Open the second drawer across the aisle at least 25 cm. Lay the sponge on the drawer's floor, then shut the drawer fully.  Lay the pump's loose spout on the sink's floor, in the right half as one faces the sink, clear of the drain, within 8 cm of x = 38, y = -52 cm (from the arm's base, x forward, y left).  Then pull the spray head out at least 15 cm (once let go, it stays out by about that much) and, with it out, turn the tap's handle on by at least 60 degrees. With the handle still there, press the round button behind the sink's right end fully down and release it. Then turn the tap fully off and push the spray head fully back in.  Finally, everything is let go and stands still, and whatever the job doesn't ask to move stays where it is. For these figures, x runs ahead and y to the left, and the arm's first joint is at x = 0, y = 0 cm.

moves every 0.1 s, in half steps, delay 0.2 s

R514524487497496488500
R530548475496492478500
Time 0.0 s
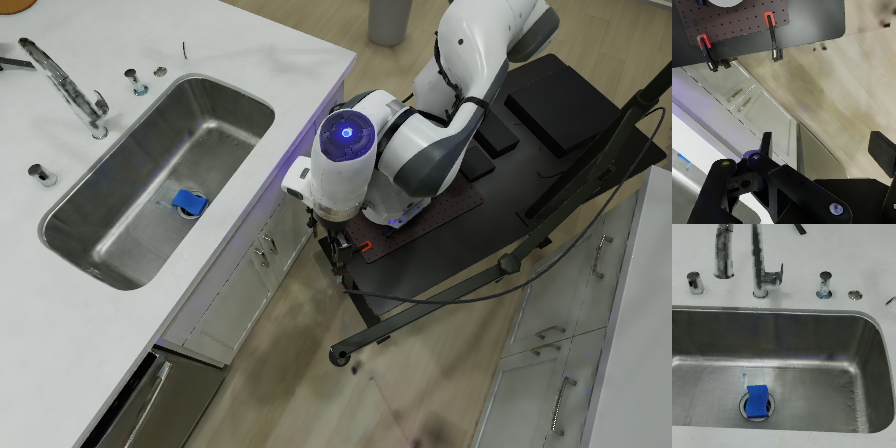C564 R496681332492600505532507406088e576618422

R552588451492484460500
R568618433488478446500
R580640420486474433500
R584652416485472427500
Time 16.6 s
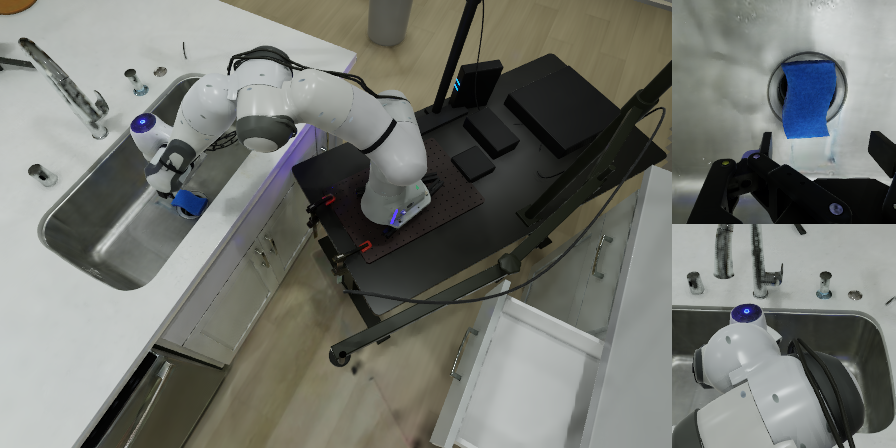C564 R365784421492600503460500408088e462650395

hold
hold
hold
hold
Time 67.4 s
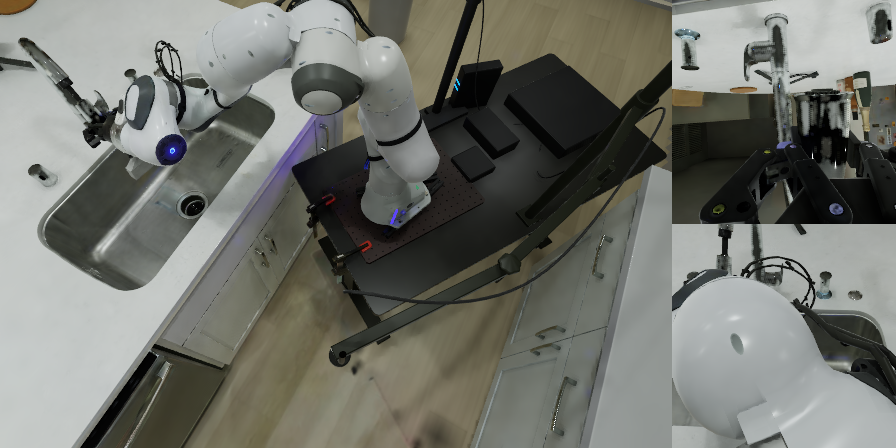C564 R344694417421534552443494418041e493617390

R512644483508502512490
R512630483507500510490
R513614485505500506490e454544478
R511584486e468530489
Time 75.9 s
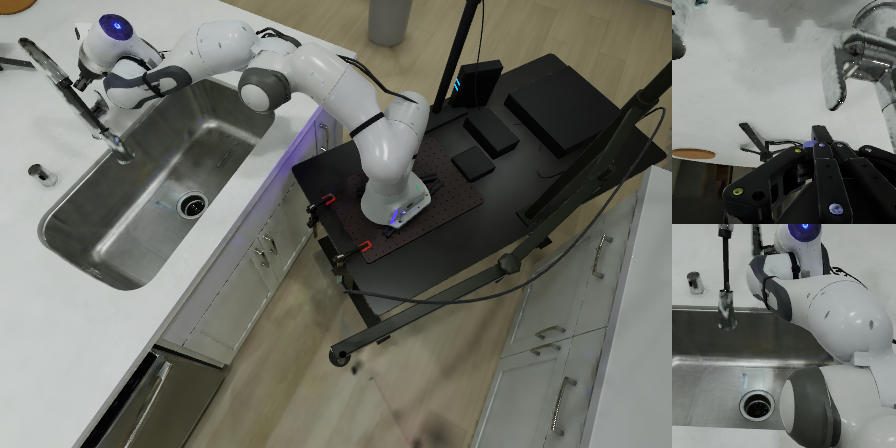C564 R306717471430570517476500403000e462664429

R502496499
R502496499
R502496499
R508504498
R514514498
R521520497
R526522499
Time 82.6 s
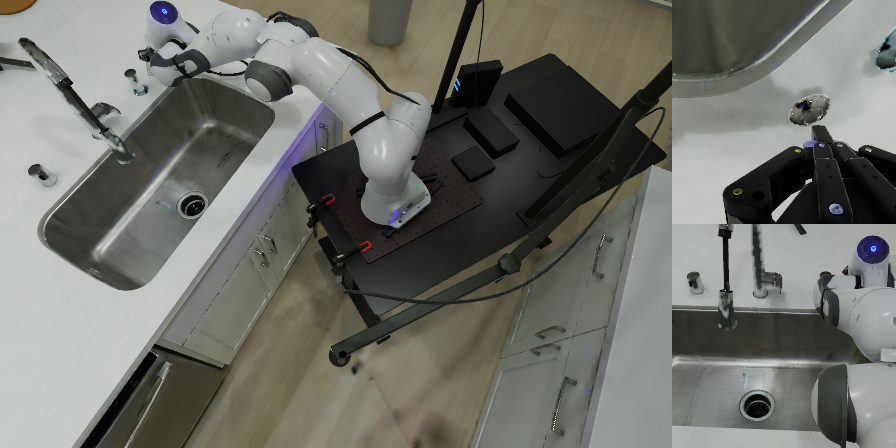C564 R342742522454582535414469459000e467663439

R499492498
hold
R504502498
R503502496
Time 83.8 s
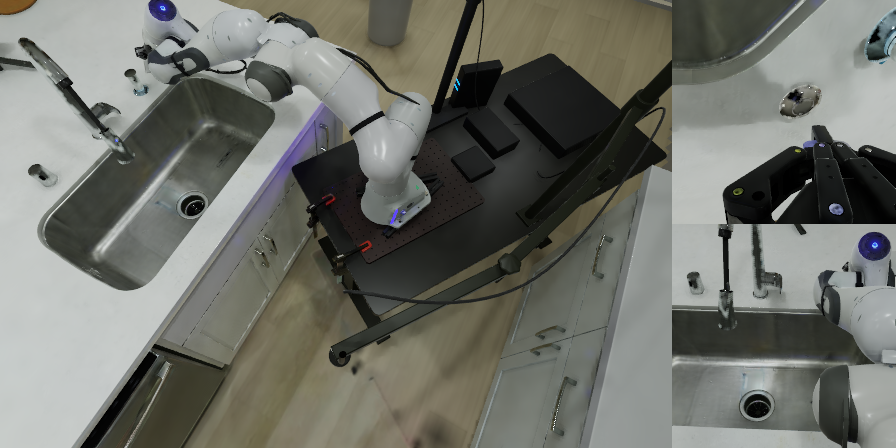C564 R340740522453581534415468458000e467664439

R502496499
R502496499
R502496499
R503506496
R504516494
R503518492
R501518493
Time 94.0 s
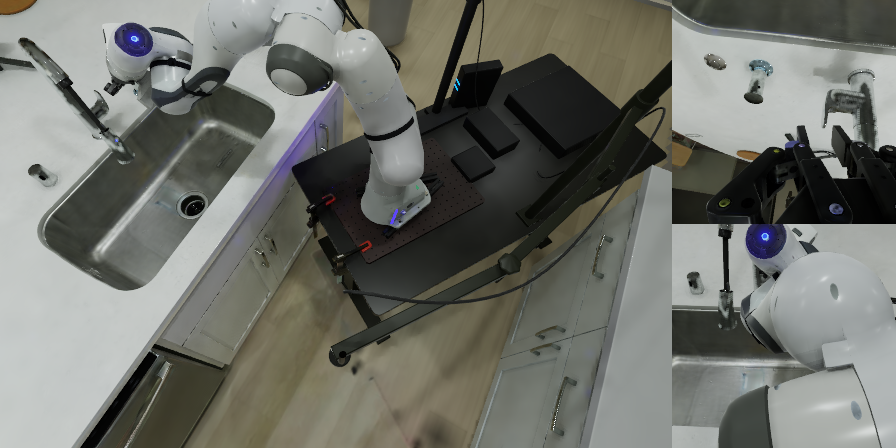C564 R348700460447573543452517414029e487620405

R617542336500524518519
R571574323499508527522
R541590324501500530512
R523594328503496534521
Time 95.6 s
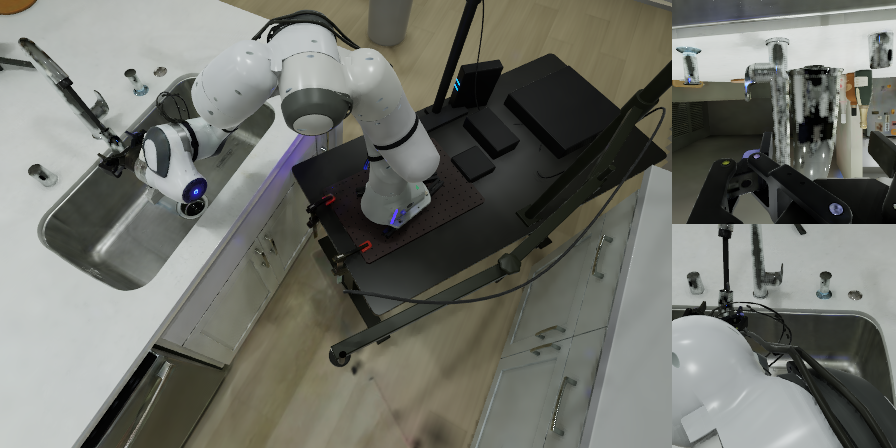C564 R345710414420522555443497418088e487622384

R516536506491500495500
R519536508491500495500
R522536509491500495500
R521532512493500494500
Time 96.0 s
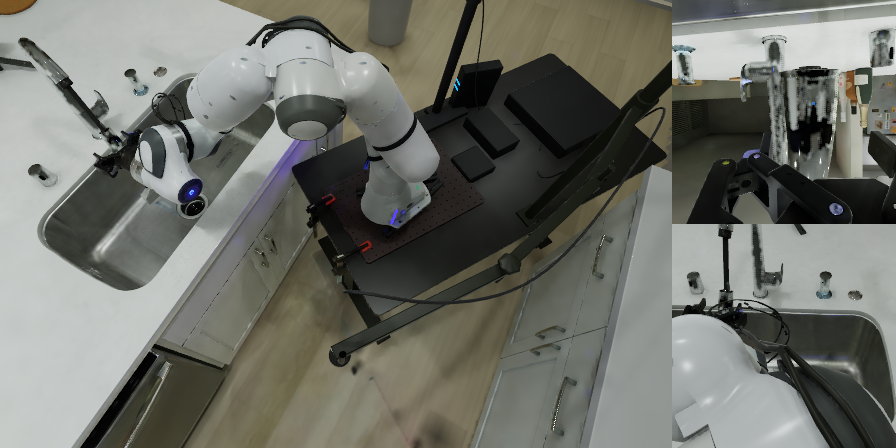C564 R343711414419522555443496418088e484624383

R519522511
R514510507
R510502502
R505496497
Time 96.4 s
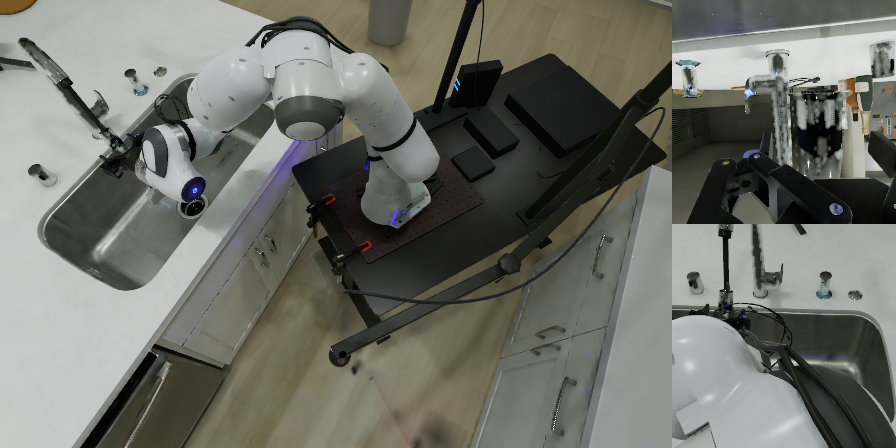C564 R345716415420525554443494418088e484624383

R505494496
R503492496
R503492496
R503494496
R503496496
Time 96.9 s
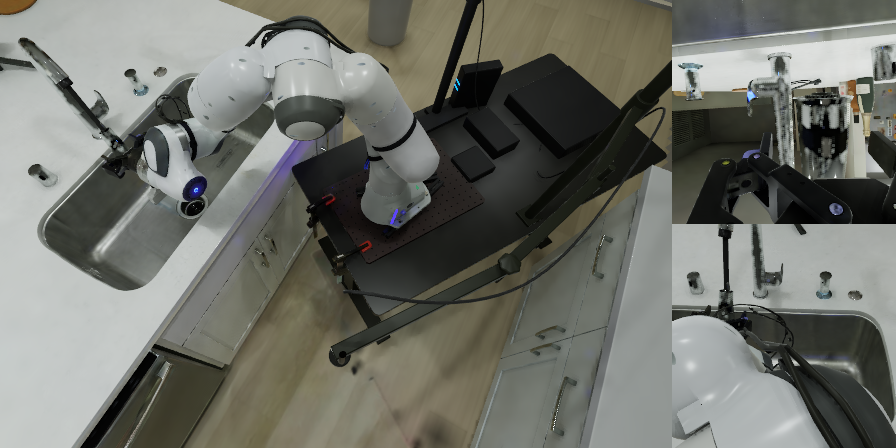C564 R345716415420526554443494418088e484624383

R504498498
hold
hold
hold
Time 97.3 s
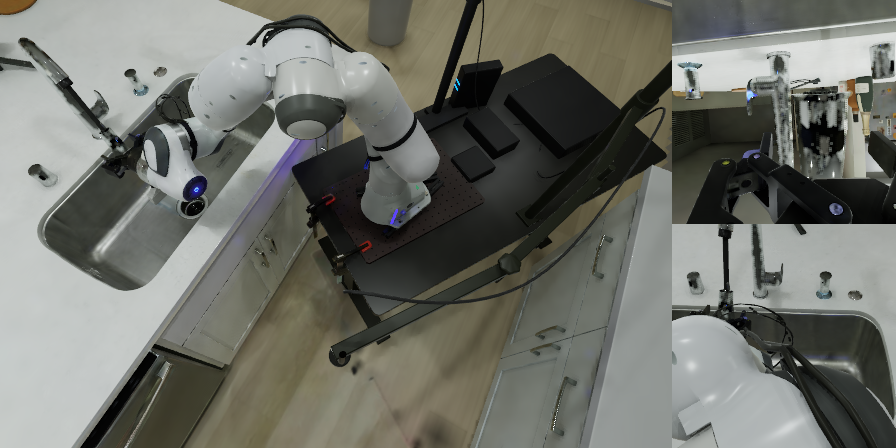C564 R346715415420526554443494418088e484624384

hold
hold
R498498501502500499460
R498498501502500499460
R498498501502500499460
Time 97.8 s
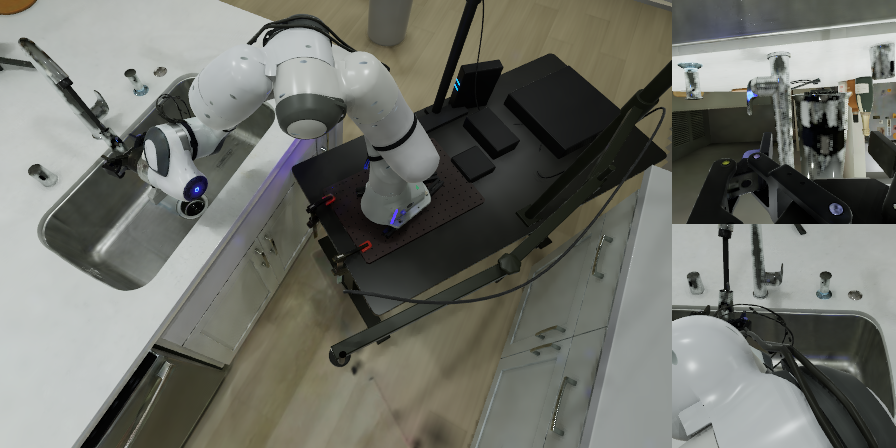C564 R346715415420526554443494418086e485623384

R498498501502500499460
R498498501502500499460
R498498501502500499460
R498498501502500499460
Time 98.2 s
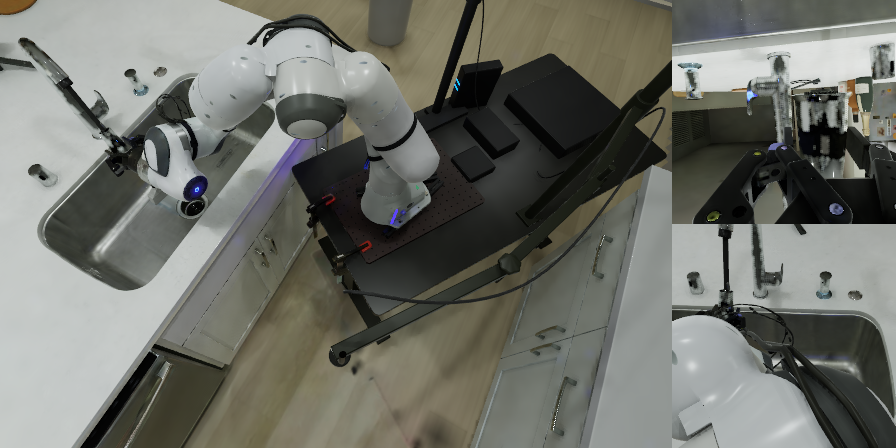C564 R346715415420526554443494418048e485623384

R498500501500500500460
R500500500500500500460
R499500498500500500460
hold
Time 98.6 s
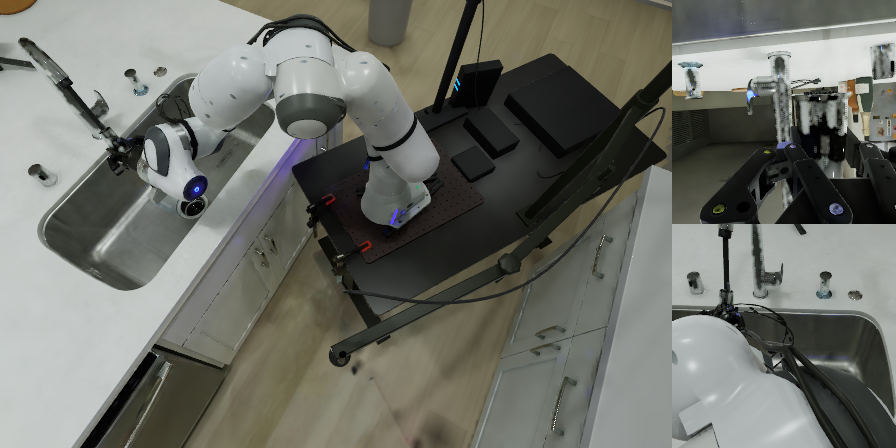C564 R346715415420526554443494418041e485623384

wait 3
R496470502498500496490
R495438504495500494490
R494402507490500489490
R493378508487500486490
R490368511487500486490
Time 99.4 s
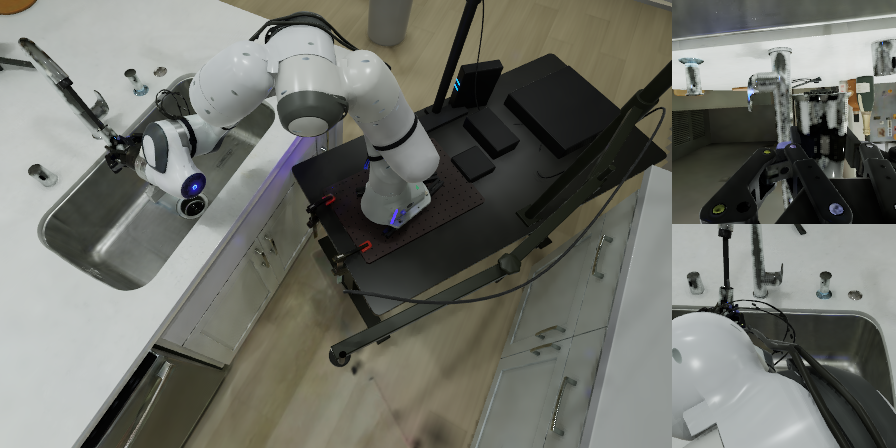C564 R346712416420527554442495418041e486622385

R485368516488498488490
R481382520490498494490
R477396522494500496490
R477416522
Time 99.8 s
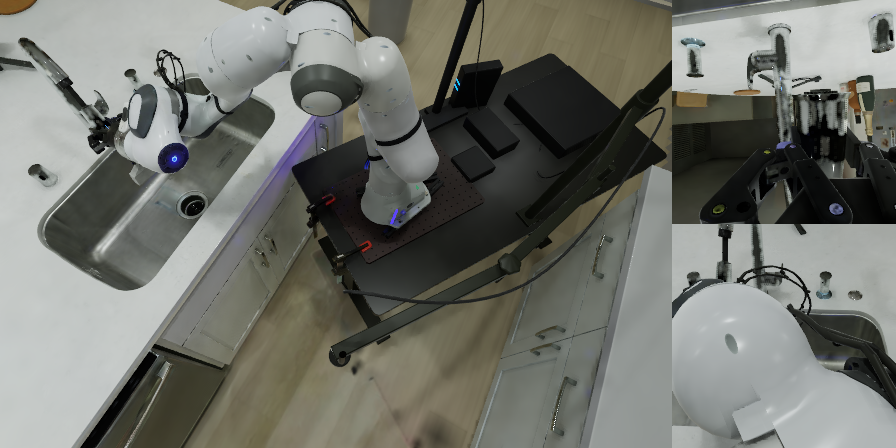C564 R344692417423536552442494418041e493616391

R478430519
R478440519
R478444519
R481454516
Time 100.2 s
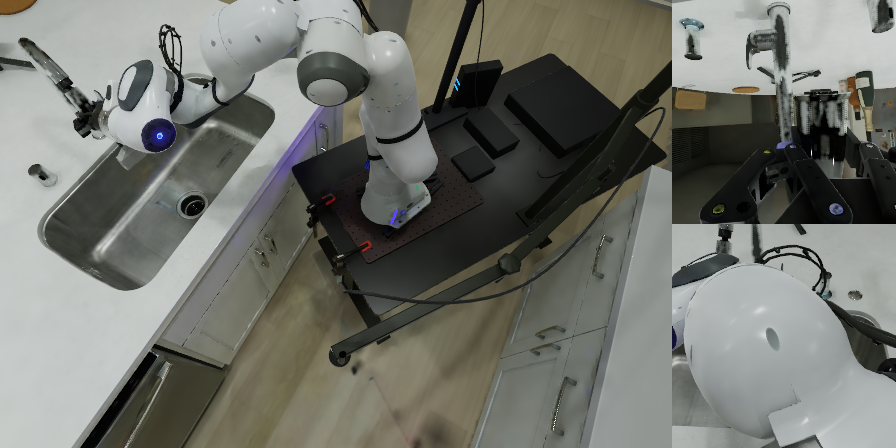C564 R343683419423538552442495418041e496614394

R484464512
R485472511
R487476510
R487476510
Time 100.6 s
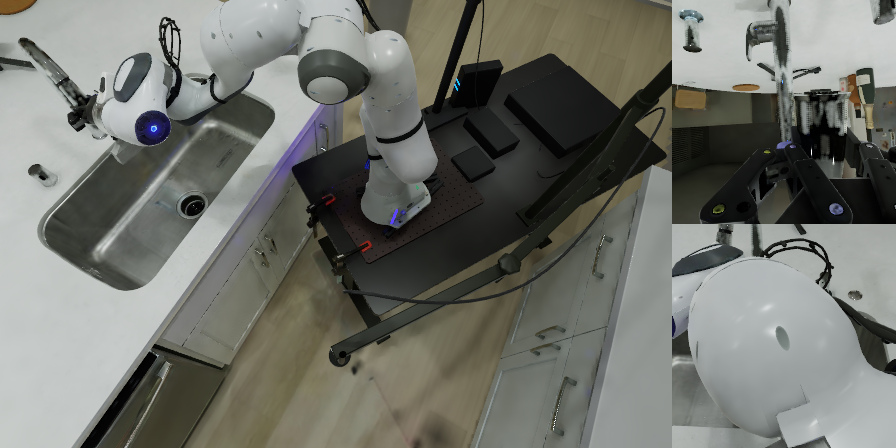C564 R342680420423538552442495418041e496614394

R489480510
R490486507
R492490506
R493490508
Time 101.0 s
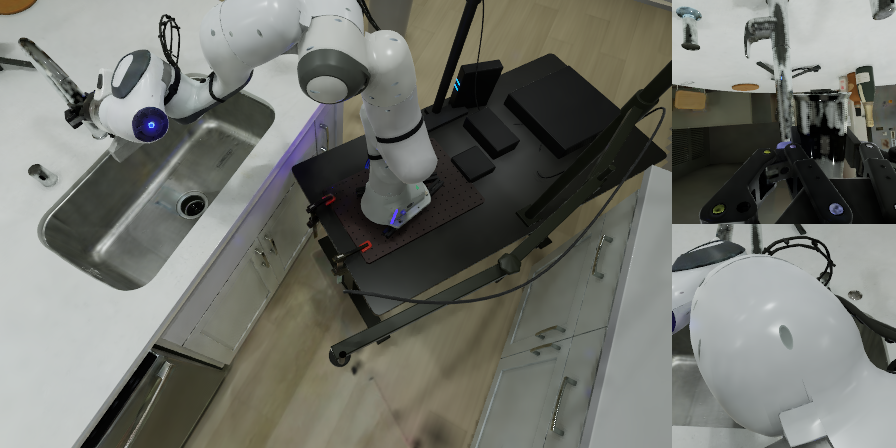C564 R341679420423538551442493419041e496614394

R494490507
R494490507
R494490507
R494490507
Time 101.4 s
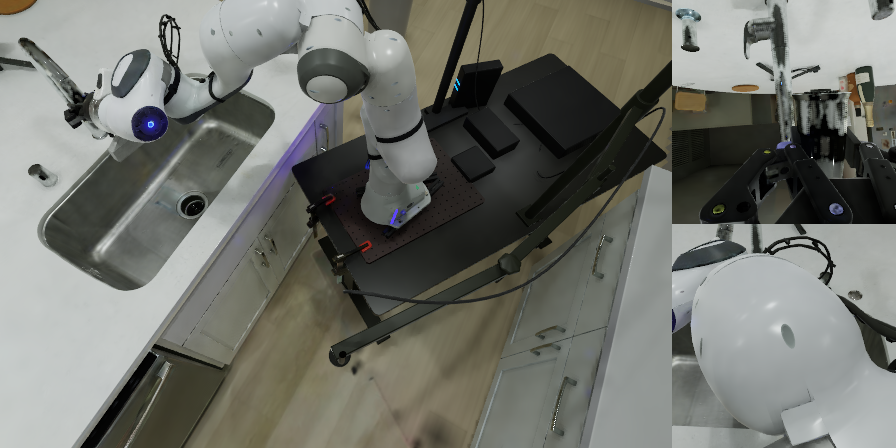C564 R341679420423538551442493419041e496614395

R494490507
R494490507
R494488507
R496488506
R496488506
R496488506
R496488506501500502540
R496488506501500502540
R496488506501500502540
R505510496499500498539
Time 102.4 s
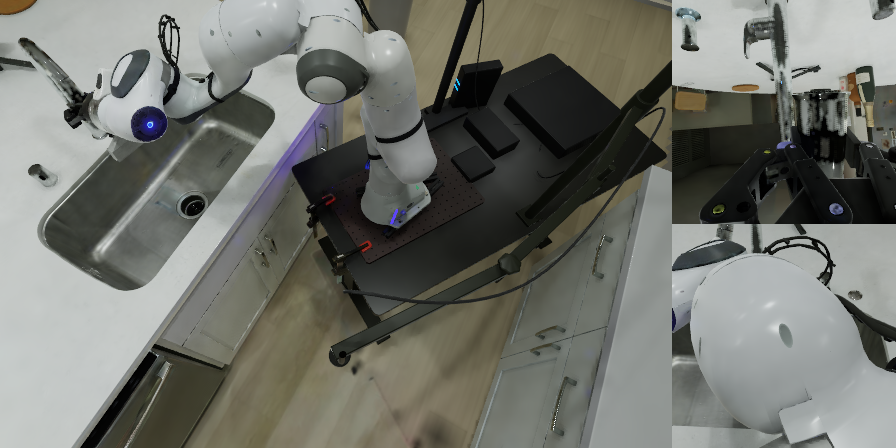C564 R340676421423537552442493419049e496614395

R516544482497498493530
R518552476497498493520
R516546477497498493510
R512530483
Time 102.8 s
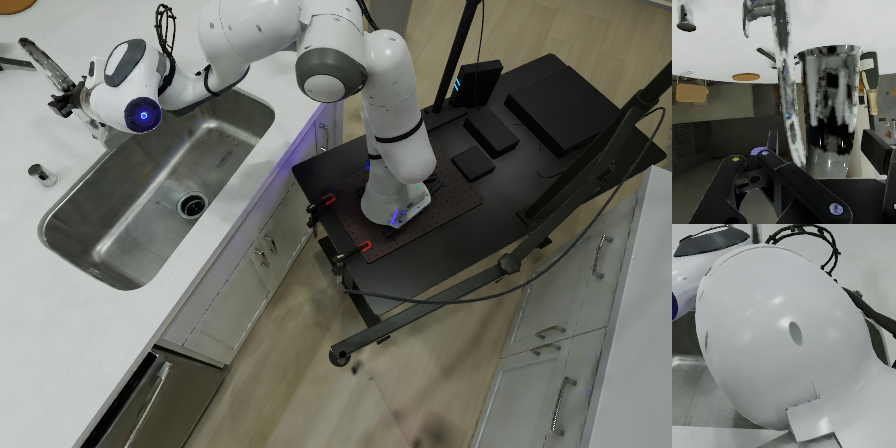C564 R339673423423536553442493419087e496614395

R507514492
R504502498
R501496502
R501496502
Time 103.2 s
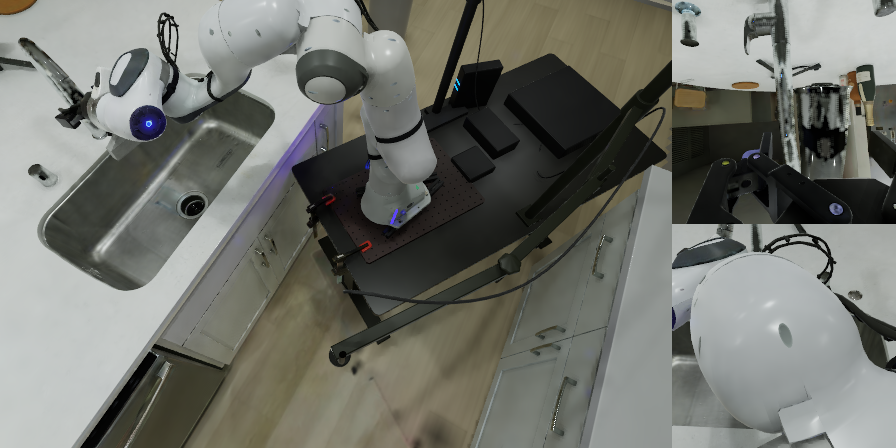C564 R340678421423538552442494418088e496614395

R501496502
R501496502
R523484487
R544474472
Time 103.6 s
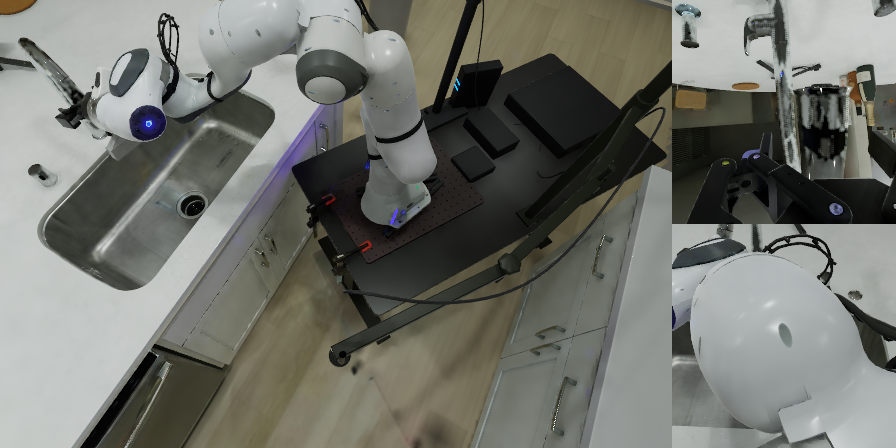C564 R340678421423538552442494419088e496614395

R580458449
R612446432
R627442427
R633444430
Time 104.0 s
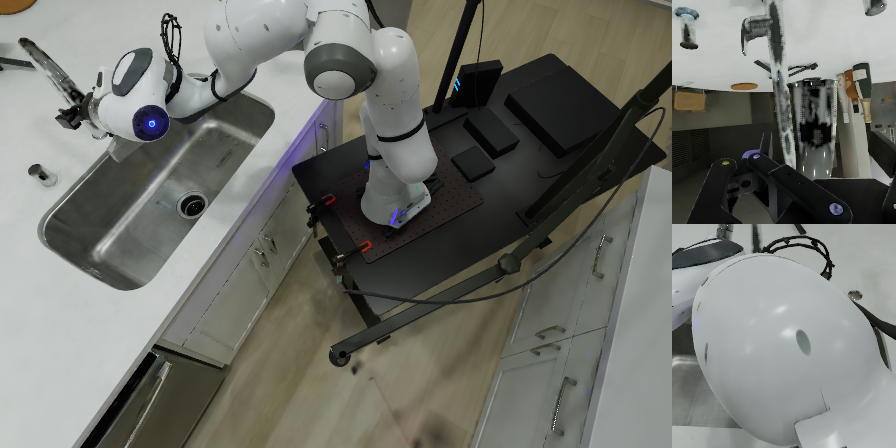C564 R344675417423538551442491419088e501612396

R616456450505500496500
R596468468506500495500
R565484487506502495500
R539494499506502495500
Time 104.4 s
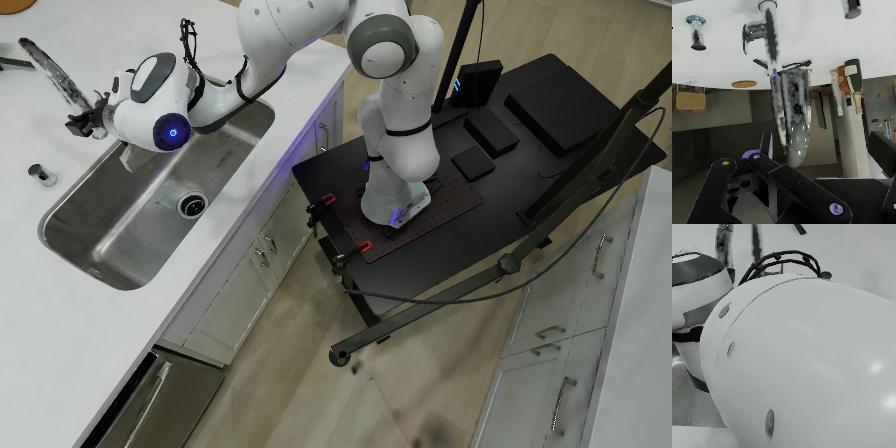C564 R360666404422537550443489419088e516606401

R522500505506502495500
R512500506508502494500
R509498505509502496500
R506496504507502497500
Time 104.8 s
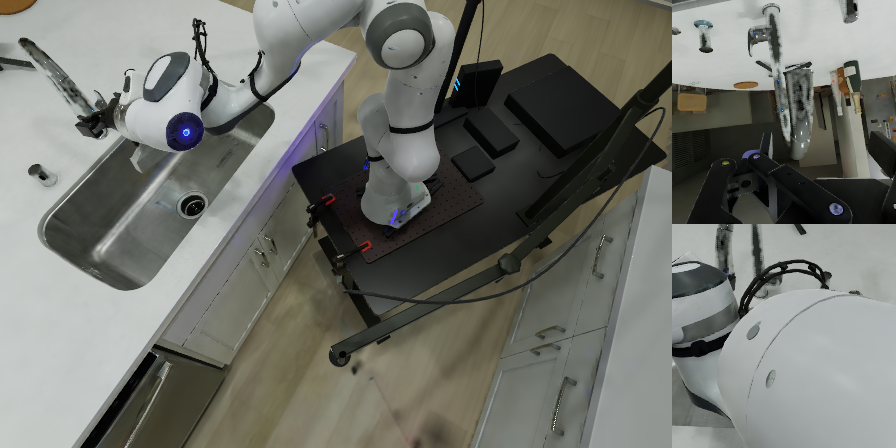C564 R364665404422538550443489419088e521605403

R505496502505500497500
R504496500
R503498501
hold
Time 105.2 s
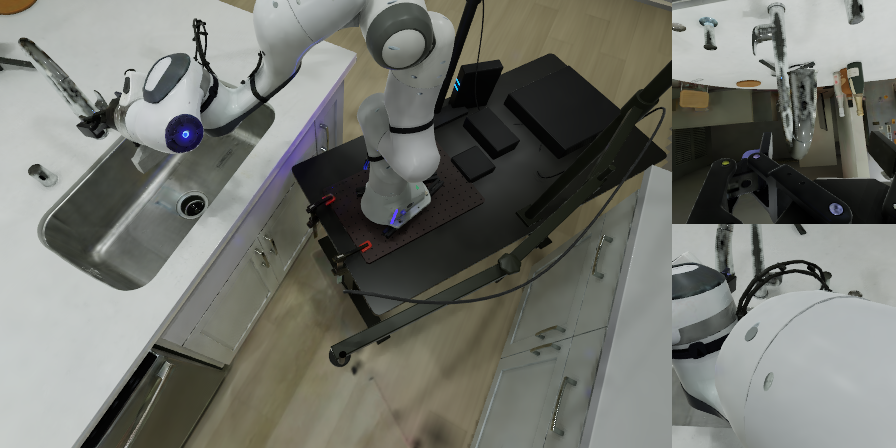C564 R365665404423538551442493419088e521605403

hold
hold
hold
hold
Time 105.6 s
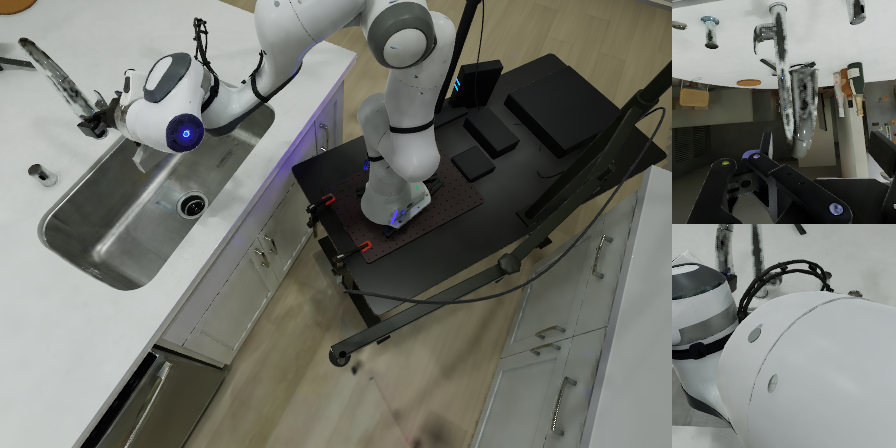C564 R365665404423538551442493419088e522605403

hold
hold
hold
hold
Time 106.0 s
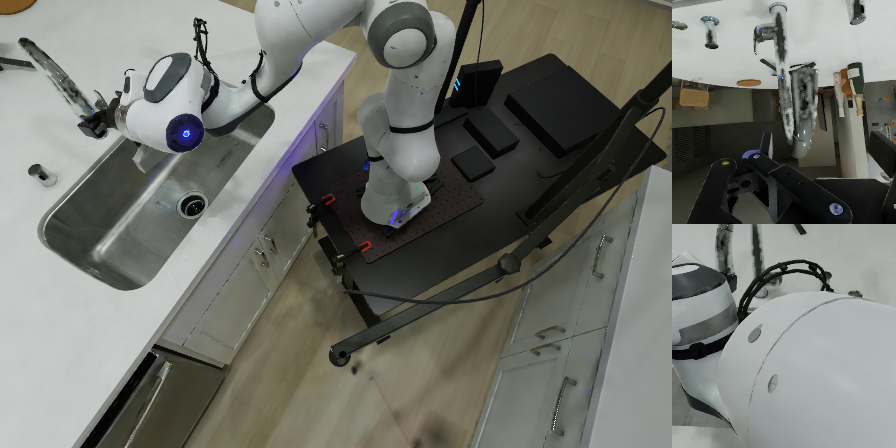C564 R365665404423538551442493419088e522605403

hold
hold
hold
hold
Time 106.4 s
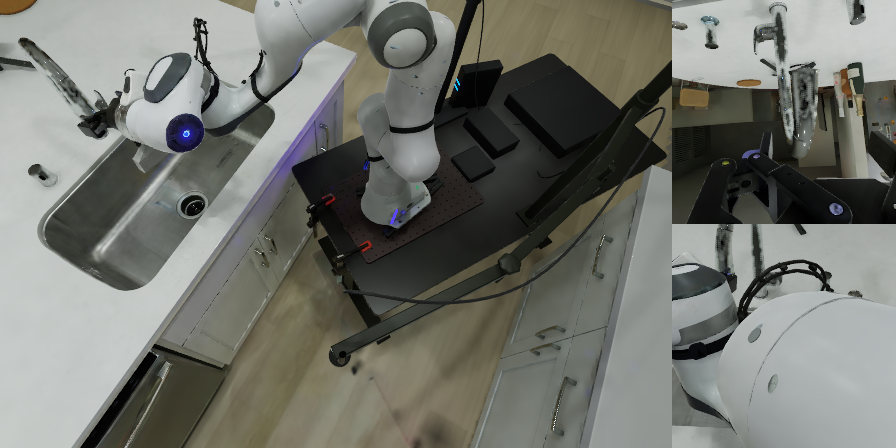C564 R365665404423538551442493419088e522605403

hold
hold
hold
hold
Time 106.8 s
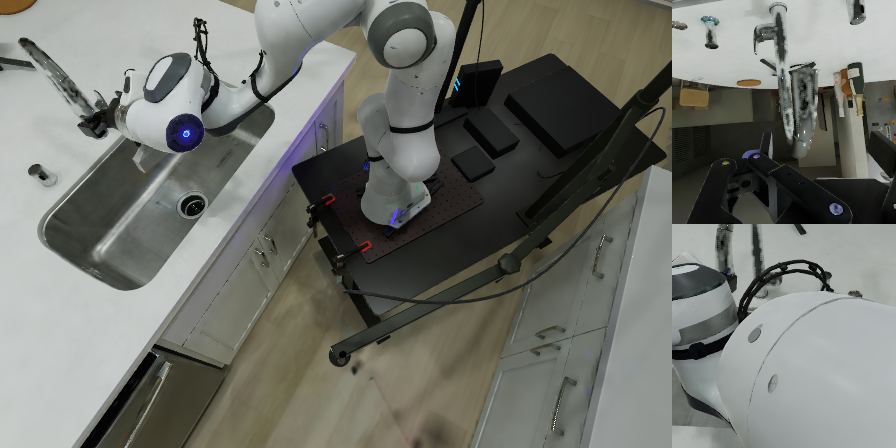C564 R365665404423538551442493419088e522605403

done
